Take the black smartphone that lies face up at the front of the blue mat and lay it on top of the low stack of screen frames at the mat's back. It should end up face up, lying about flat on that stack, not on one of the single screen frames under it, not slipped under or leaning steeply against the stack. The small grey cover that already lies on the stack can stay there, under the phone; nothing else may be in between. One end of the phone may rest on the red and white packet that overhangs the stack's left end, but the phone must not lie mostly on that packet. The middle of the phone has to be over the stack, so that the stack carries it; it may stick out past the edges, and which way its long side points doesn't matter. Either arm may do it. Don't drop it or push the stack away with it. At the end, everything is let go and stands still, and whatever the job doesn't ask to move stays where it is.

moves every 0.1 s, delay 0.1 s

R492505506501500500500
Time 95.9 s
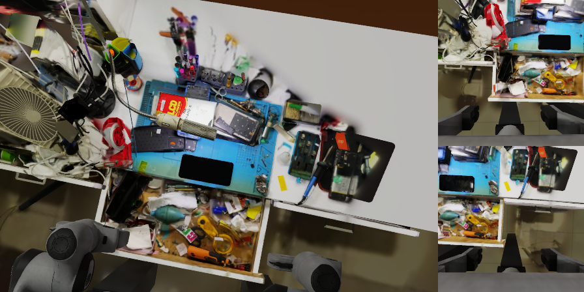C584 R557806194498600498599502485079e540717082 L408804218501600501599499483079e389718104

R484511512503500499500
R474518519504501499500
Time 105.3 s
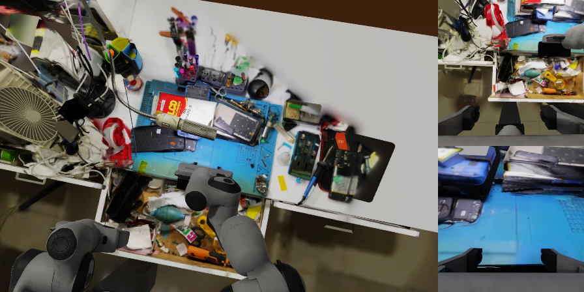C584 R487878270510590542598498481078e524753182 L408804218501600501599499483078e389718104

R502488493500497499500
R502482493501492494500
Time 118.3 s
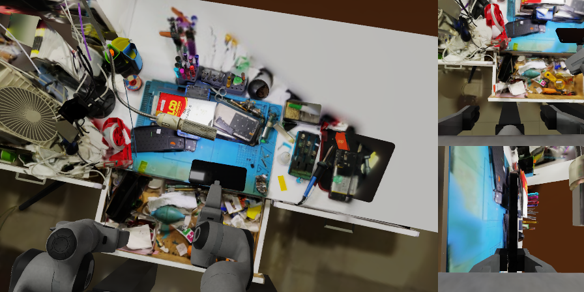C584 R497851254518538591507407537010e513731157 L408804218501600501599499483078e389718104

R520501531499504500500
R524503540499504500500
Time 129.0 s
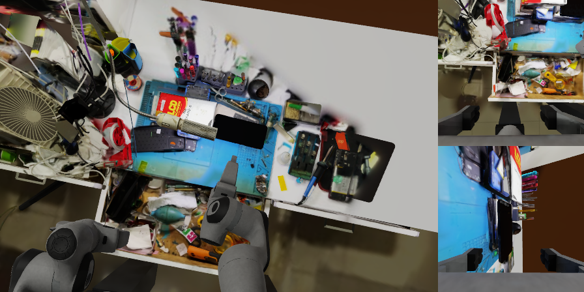C584 R510845271526542587512409540077e520732163 L408804218501600501599499483078e389718104

done
